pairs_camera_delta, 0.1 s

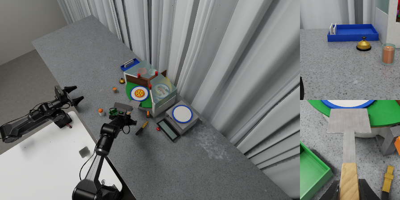R -125 88 981, 18 -19 97, 96 22 -14, 14. L -479 -50 1185, 80 -48 37, 60 67 -43, 100. Camera 1065, 0 -54 -84

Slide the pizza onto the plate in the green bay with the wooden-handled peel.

R: position x=-8 y=+23 z=-16 rotation rx=+4.8 ry=-1.8 rz=+1.7 grip=-14
